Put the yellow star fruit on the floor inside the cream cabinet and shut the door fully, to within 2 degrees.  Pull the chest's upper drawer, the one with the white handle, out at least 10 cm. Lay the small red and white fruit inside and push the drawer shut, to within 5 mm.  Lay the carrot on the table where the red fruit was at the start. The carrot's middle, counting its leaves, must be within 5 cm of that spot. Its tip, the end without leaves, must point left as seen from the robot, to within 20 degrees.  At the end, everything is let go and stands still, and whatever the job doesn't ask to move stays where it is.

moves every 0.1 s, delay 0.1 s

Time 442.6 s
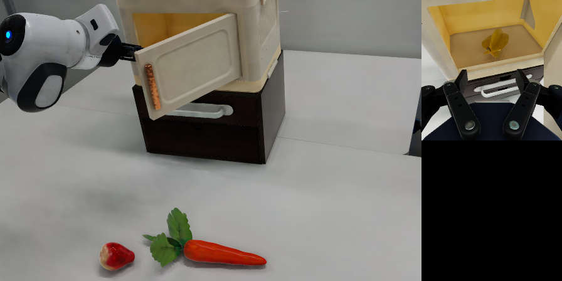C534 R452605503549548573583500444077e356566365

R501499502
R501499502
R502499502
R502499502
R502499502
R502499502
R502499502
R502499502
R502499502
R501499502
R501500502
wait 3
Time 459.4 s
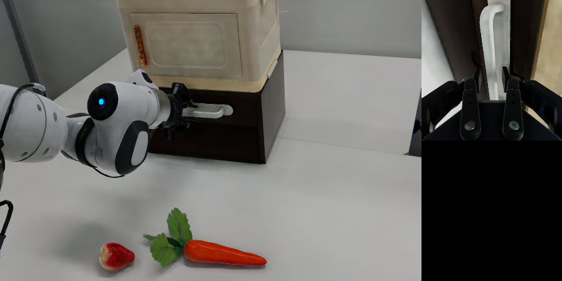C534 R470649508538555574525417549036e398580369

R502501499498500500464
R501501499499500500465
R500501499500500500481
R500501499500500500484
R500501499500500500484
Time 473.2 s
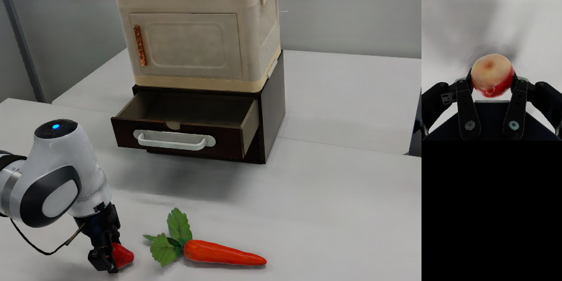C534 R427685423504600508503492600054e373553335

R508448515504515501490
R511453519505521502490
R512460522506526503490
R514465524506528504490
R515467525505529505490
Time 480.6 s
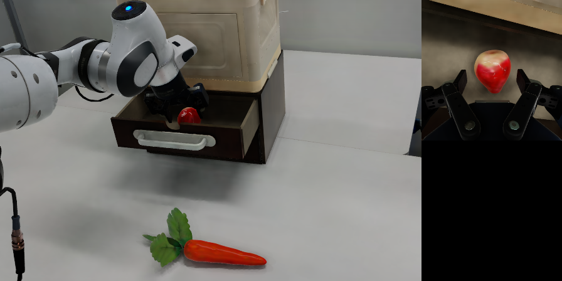C534 R467648501516592536598488485079e395583373

R485457458502506503460
R483472455502507504460
R480487449504509505460
R478496445506511505460
R477502440507513506462
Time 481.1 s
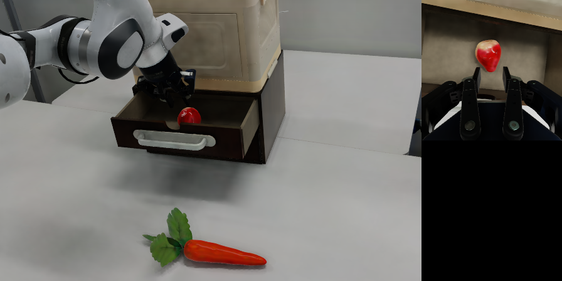C534 R465633492518590539597490479032e391571364

R479504447506511505475
R479505444507511505491
R479507443508512505500
R480509443509512505500
R482520448509510503500
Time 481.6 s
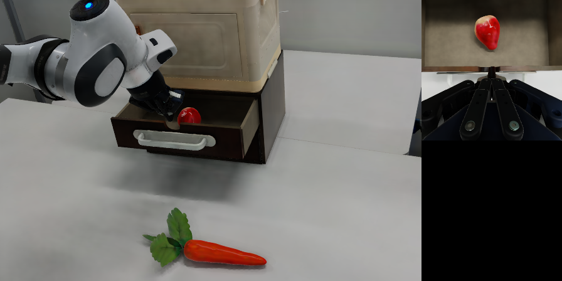C534 R460635478520587544594495466000e384560351

R485530454509507502500
R487537461508505501500
R494537478506503500500
R500534494505502499500
R506522514505501499500
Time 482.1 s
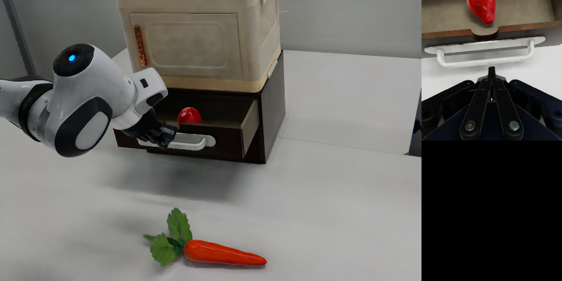C534 R457646467523583550591499459000e380556344

R511514530504500499500
R513508532503500500500
R518503540504500500500
R520501546505501499500
R521500550505501499500
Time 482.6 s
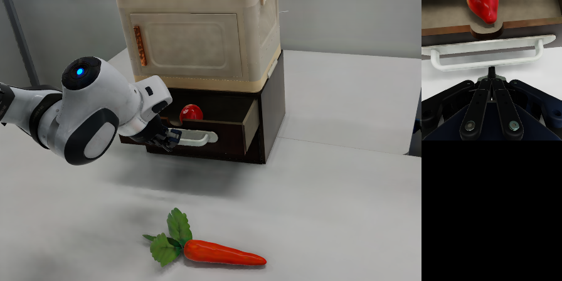C534 R459650475525581553591499459000e383560350

R521500552505501499500
R521500551505501499500
R520500546504502499500
R518500540504502500500
R514500529503502500500
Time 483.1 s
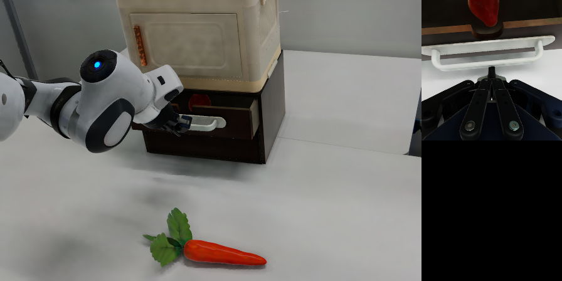C534 R464650490526578557591500459000e388567360

R512500523
R511500519
R510500517
R509500516
R509500514
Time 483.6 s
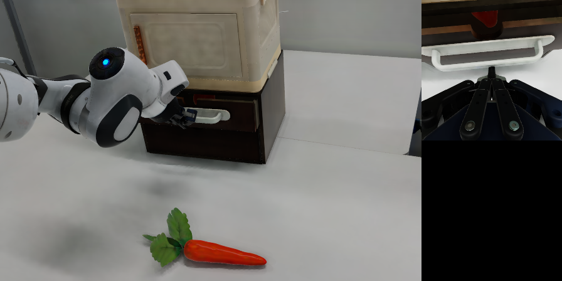C534 R466650497526576559591500459000e390572365

R508500512
R508500512
R508500511
R507500509
R506500506
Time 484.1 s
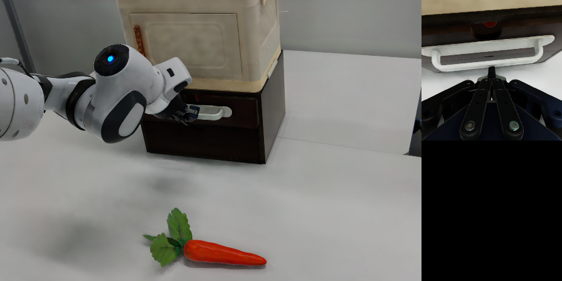C534 R468650501526576559591501459000e391574367

R505500504
R505500502
R505500501
R504500501
R504501501
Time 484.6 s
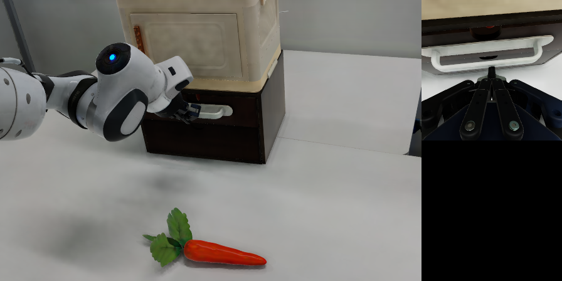C534 R468650502526576559591501459000e391575368

R502501501
R501501501
hold
hold
hold
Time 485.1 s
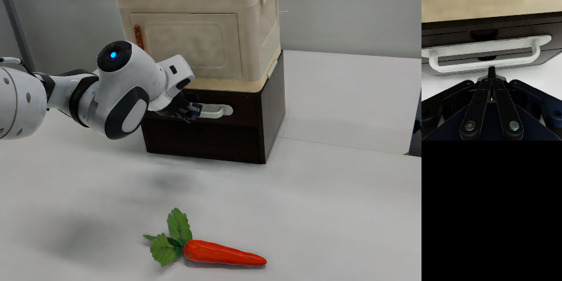C534 R469650502527577558591501458000e391576369

hold
R497499490498500501500
R494498482495500502500
R491496467492502504540
R487493455490505506540
R486491456491505506540
R487494451492510508540
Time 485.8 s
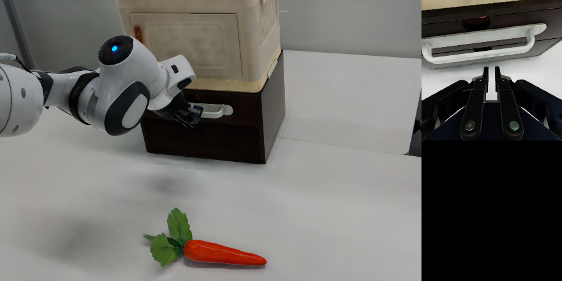C534 R469651497525581552589501455020e390574368

R490499447493515509540
R493504444494520510540
R494506442494522511537
R493506443495523511523
R493504444495523511510
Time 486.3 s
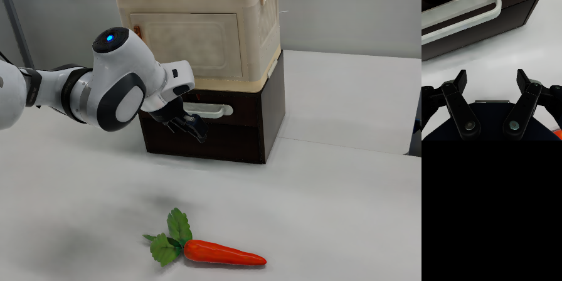C534 R470651482526588540577506436083e386568362

R492504445495523511500
R492504445496523511500
R492504445496523512500
R492505446496523512500
R492505446496524512500
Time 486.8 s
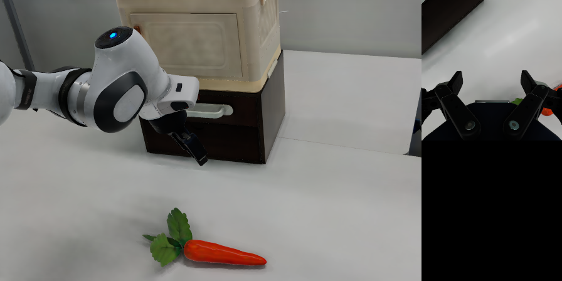C534 R472653465525593526552510415089e384564357

R491505447496524511500
R491505449496523511500
R490504450496522511500
R491504450496522511500
R491504450496523511500
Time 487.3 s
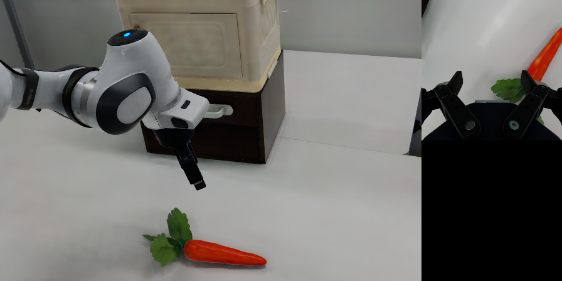C534 R474655447518597513522509403089e383562353

R491504452496523511500
R491504456497521510500
R490503465498516509500
R490503470499513508500
R489503475500511507500
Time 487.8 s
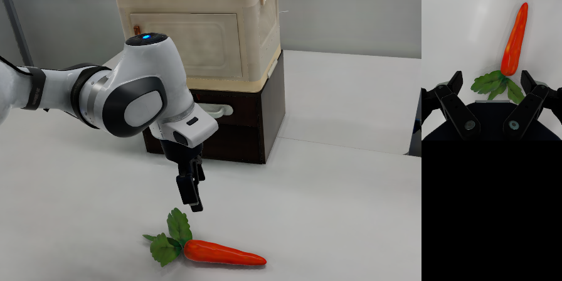C534 R476657432510599503494503400089e384560351

R488502478501510507500
R487502481501509507500
R487501484502507507500
R486500489502505506500
R486500491503504505500
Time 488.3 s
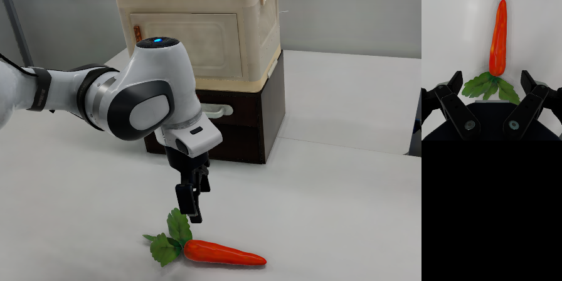C534 R477658425506600499482500402089e384560350

R486500491503505505500
R487501490503505506500
R487501490503505506500
R487500492503503505500
R487500495503501504500
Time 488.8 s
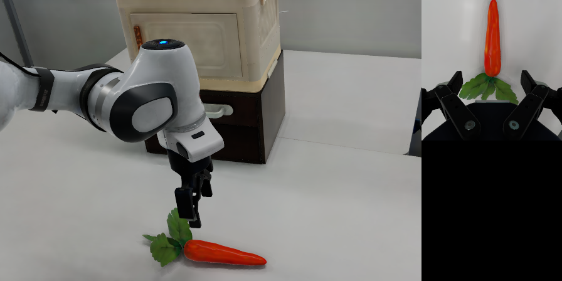C534 R477659422504600497476498403089e385560349

R486499498503500504500
R485499498503500504500
R486499499503500504500
R486499499504500504500
R488499499503500503500
R490499499503499502500
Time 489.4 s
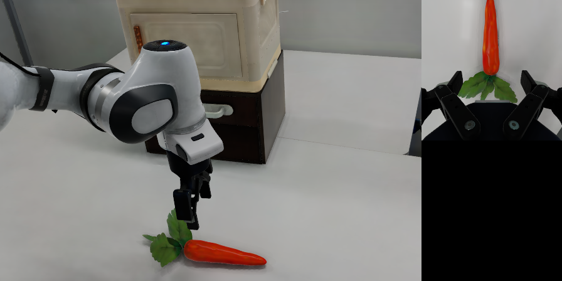C534 R475659422502600498474499403089e385560348

R494500500
R498500500
hold
R503502501
R504502502
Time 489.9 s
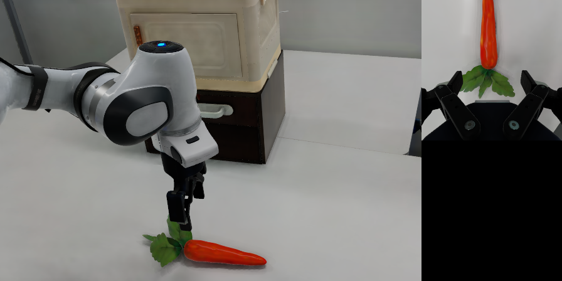C534 R472658421500600500475500403089e384558346

R503502502
R503501502
R502501502
R502501501
R502501501
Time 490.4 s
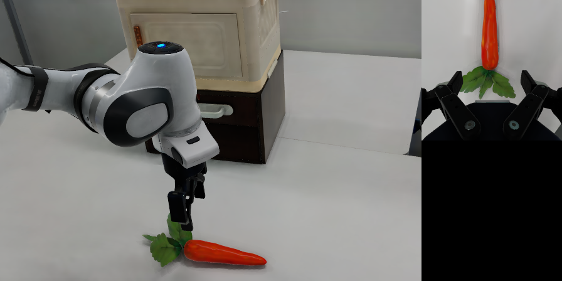C534 R473658421501600501475501403089e384558346

R502501501
R502501501
R502501501
R502501501
R502501501
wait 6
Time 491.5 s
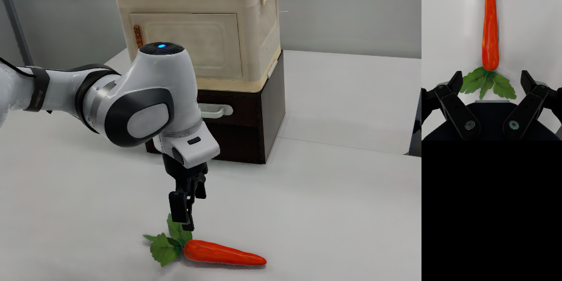C534 R473659421501600501475501403089e384559346

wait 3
R499507500
R498514501
R498528502
R498540504500499500500
R497541503
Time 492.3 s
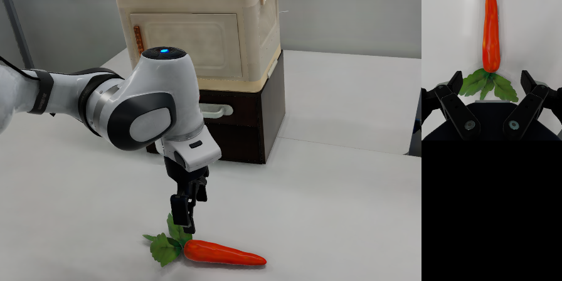C534 R474662422500600500475500403089e385560348

R496543502
R497539501
R497534500
R497528500
R497523500
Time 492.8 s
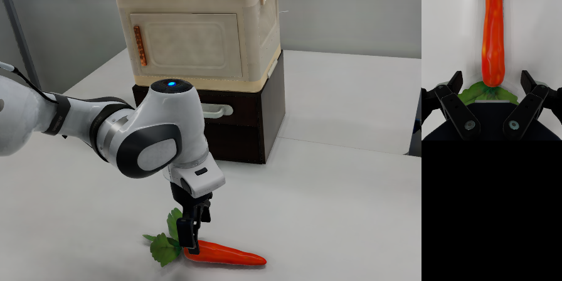C534 R473677423500600499476500403089e387563354

R496519500
R496515500
R496513499
R496511499
R496509499
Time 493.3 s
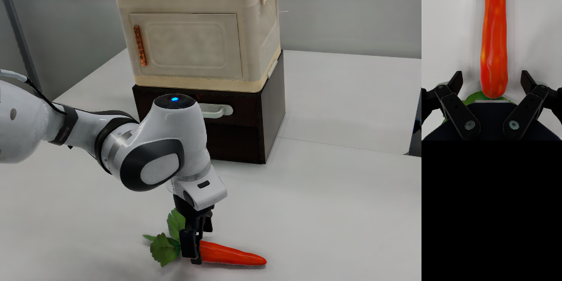C534 R474684423500600499476499403089e388565357

R496509499
R496509499
R496508499
R496505499
R496503500
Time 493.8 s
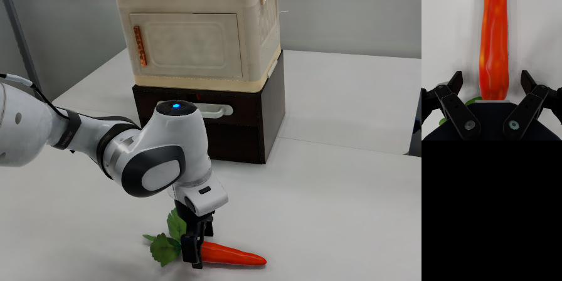C534 R474687423500600499476500403089e389566358

R496501500
R496501500
R496501500501499500460
R496501499501499500460
R496500499500499500460
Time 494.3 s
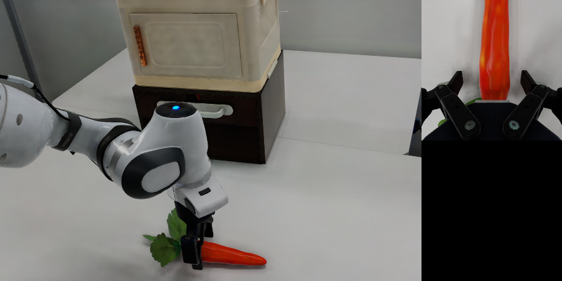C534 R473688423500600500476500403080e389566358

R497498498500500500460
R497497499500500500460
R498497499500500500460
R498497499500500500460
R499497499500500500460
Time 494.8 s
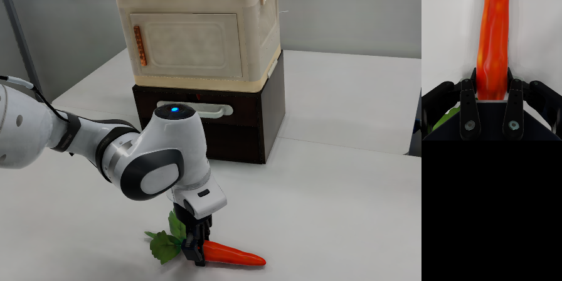C534 R473688423500600500476500403043e389566358

R499498499500500500460
hold
hold
hold
hold
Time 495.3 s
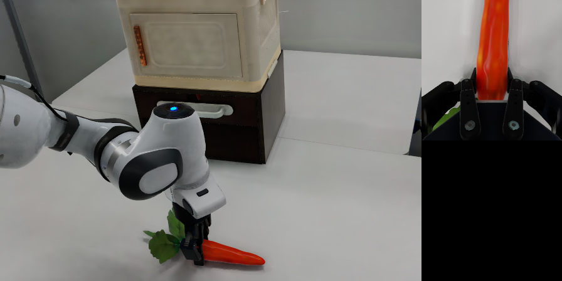C534 R472687423500600500476500403043e389566357

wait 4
R501491500500496500490
R501483500500493500490
R499470500500485500490
R496461499499480500490
R491467500499476501490
R488476500499474501490
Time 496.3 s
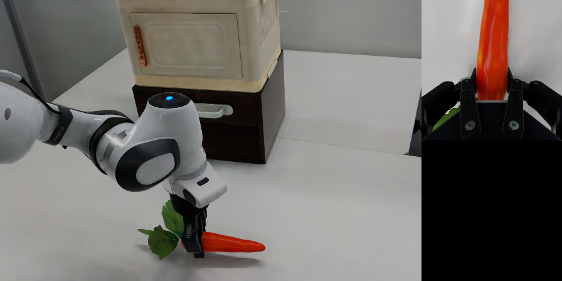C534 R472681424501600501491501400043e387564354

R485488500499473501490
R483497499498472501490
R482501498498471501490
R482501498499471501490
R483500498499471500490
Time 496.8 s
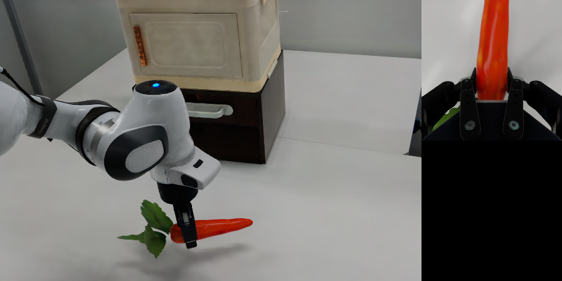C534 R467676425501600501526501403043e385561351

R484499498499471500490
R485498499500472500490
R486499499500473500490
R486499499500472500490
R486500499501472499490
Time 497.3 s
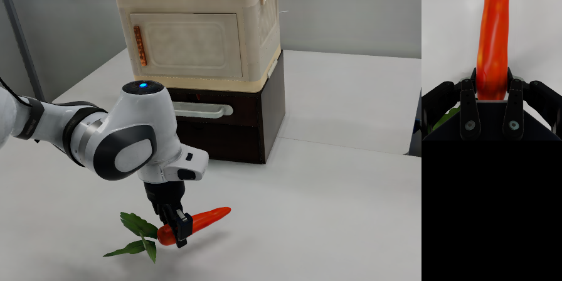C534 R460676426499600500559500419043e384559349

R486500500501472499490
R486500500501472499490
R486499500500472499490
R487499500500471499490
R487499500500472499490
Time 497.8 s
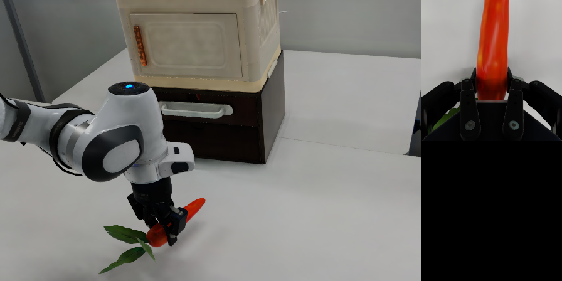C534 R453677427499600500584501446043e382558346

R488499500501472499490
R488500499501472499490
R487500499501472499490
R487500499501472500490
R487499500501472500490
